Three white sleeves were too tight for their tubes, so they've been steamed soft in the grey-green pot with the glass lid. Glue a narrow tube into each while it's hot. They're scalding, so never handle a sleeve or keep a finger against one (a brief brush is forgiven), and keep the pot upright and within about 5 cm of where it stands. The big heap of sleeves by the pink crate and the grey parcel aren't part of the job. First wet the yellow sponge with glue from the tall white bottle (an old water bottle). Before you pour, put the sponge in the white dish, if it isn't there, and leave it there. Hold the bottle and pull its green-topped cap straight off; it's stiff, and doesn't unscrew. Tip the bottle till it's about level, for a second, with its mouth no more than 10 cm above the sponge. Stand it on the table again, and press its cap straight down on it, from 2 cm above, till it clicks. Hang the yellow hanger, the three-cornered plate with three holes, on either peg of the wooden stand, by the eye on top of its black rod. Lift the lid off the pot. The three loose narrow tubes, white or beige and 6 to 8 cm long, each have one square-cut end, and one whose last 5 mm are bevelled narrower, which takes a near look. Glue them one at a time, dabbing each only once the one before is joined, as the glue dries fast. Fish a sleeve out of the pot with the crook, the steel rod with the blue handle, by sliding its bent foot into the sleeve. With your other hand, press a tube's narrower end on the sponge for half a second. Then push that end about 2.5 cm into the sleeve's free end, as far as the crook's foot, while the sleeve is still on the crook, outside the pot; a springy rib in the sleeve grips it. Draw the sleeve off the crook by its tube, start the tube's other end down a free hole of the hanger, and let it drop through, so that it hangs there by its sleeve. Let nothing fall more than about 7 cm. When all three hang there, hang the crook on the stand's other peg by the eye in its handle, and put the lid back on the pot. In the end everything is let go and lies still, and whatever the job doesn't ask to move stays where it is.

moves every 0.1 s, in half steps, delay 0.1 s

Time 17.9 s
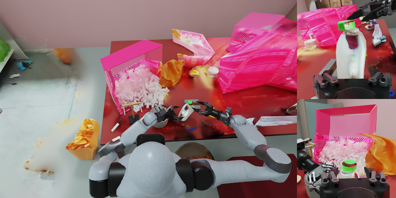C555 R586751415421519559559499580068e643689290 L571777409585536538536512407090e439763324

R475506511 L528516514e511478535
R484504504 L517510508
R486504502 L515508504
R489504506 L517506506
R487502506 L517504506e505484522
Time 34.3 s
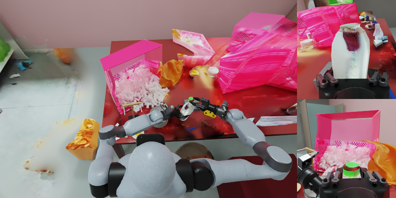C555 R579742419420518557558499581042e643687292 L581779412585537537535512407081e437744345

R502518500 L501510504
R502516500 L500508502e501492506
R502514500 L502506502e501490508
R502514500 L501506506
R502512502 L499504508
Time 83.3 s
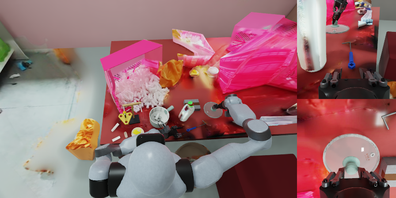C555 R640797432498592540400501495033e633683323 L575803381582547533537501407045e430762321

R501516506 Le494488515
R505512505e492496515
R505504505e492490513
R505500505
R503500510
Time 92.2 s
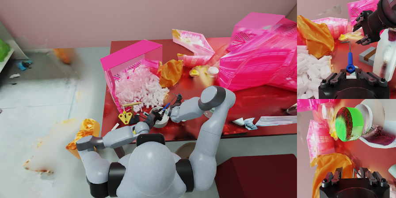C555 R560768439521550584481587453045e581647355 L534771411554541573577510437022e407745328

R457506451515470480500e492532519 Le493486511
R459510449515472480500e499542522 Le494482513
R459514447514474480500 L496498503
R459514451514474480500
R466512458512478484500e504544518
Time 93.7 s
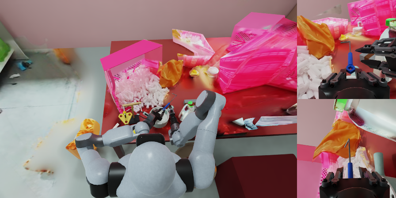C555 R544772418493524597528594478040e583668363 L534770411554541573577510437022e406741331

R491498493
R496500497
R494496501 Le499492506
R496496503 Le499492506
R496496503
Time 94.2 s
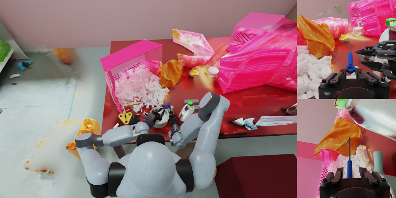C555 R543773417491524597530593480040e588671362 L534770411554541573577510437022e405740332

R498496502
R498496502
R498496502
R498496502
R498496502
R498496502
R498496502
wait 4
R498504516500502500494
R498506533500504502494
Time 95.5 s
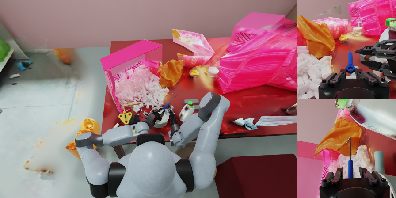C555 R543772418492523597529594480039e587671363 L534770411554541573577510437022e405740332

R497504525
R499506522e467494510
R497508523e461492513
R497502527
R502502516
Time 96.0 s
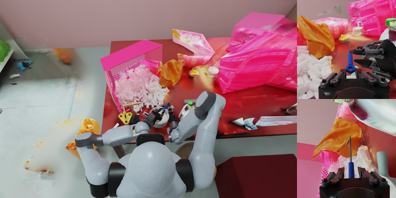C555 R542774424493523597528594480035e583670364 L534770411554541573577510437022e405740332

R500502512
R498504512
R498504514e481500507
R498504512e481500507
R500504512
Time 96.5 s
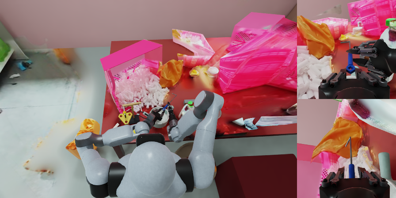C555 R542774427492523597528594480035e581670365 L534770411554541573577510437022e405740332

R502504512
R499502510
R499502504500500500466
R498502500500500500466
R500500500500500500477
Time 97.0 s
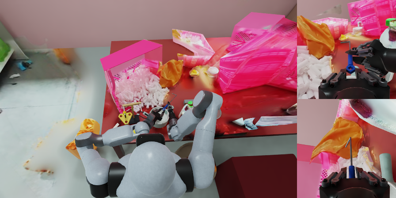C555 R542775429493523597528594480015e579669365 L534770411554541573577510437022e405740332

R498500500502500500486
R498500500502500500486
R498500500500500500486
hold
hold
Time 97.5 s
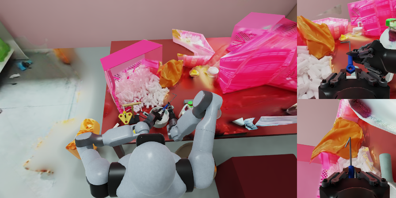C555 R542775429493523597528594480015e579670365 L534770411554541573577510437022e405740332

hold
hold
L500500500500500500519
L500500500500500500519
L500500500500500500516
L500500500500500500505
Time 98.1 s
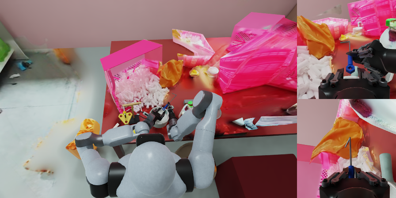C555 R542775429493523597528594480015e579670365 L534770411554541573577510437039e405740331

hold
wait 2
L485488478
L468478456
L467476452
L465484450503502496500
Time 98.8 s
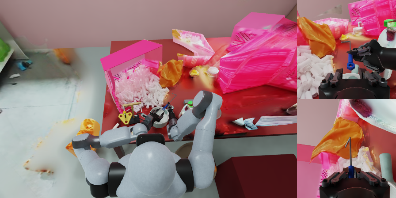C555 R542775429493523597528594480015e579670365 L529767405554541573577511437039e399738327

L456490445505502493500
L456502443505502495500
R495498495495504507490 L458506443507502495500
R491494491488508516490 L454512444509502493500
R487490490486508518490 L450520440509500493500e454492425
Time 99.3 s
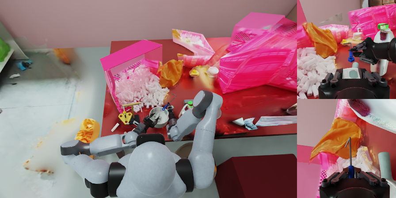C555 R541775428494525597524594477015e580669365 L519766395556533576577512437039e388735317

R493490495491506511490 L468516460505500495500e473500447
R493492493491506511490 L468518460503500494500
R493492491488508516490 L456508459509500493500
R487490490486508518490 L447524447507500493500
R491492495491506511490e497476492 L467518464
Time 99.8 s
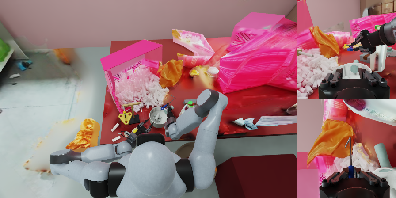C555 R539773426497535594510593465015e583663362 L508769384558523578578512438039e379732303

R491492495492506513490e497474492 L465522466502500498500
R491492491488506516490 L455516462505500495500
R489488489486508518490 L441530453503498496500
R493490495491506511490 L464524470e487490461
R491492495491506511490 L462526473501498496500e489490463
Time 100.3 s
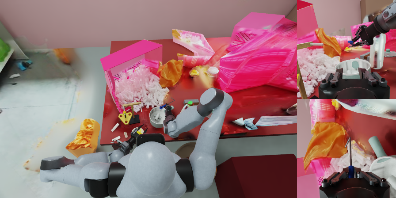C555 R536772423497544590496590456015e585657359 L497773375559517579579511439039e373725293

R491494491488508516490 L449520468505496493500
R487488492488508518490 L434536462502496498500
R491490495491506511490 L462528473
R491490495491506511490 L460524475502498498500
R489492491488508516490 L452522470503496494500
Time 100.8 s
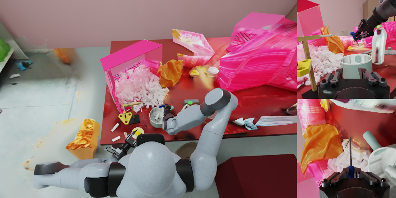C555 R533770421497552585484584448015e589654355 L487777368558512581580510441039e371721286

R487488492486508518490 L436540462499494496500
R491490495491504511490 L458528473
R493490495494506513490 L458528475500498498500e497494474
R491494491488508518490 L450526474503496496500e496496472
R487488492486510518490 L436540470502494498500
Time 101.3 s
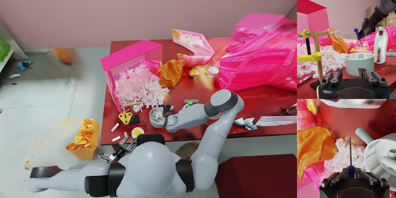C555 R530769418495560579470575441015e594652352 L475783361556508582582507443039e369719281

R487486492486510518490 L437546482498492498500
R485486492485508520490 L439554494494490499500
R487488492486510520490 L447552499494490499500
R489486495488510518490 L452556506492490499500
R487488494486508518490 L452558516492488499500e515532446
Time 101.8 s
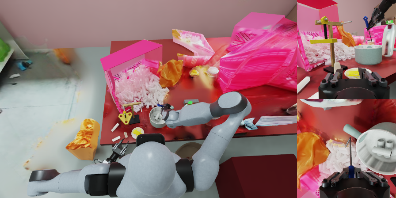C555 R526767415491570571453560435015e601650347 L462794358550510586586504449039e370720277

R489486495486510518490 L449556523492486499500
R494490501493506511490 L466536517494490499500
R492488497490508515490 L487514506
R487488490481512523490
R483480492479514527490
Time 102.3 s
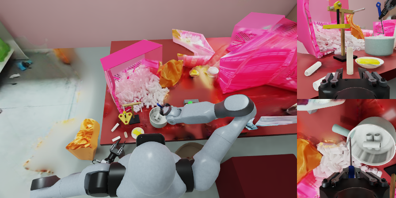C555 R523765412485577562441543432015e606651343 L454803361544514589589501455039e372724270

R483480492479514527490e537518477
R483482490479516527490e538522479 Le504504481
R483484490480516529490 Le505506479
R482486488480514529490
R485486490479514527490
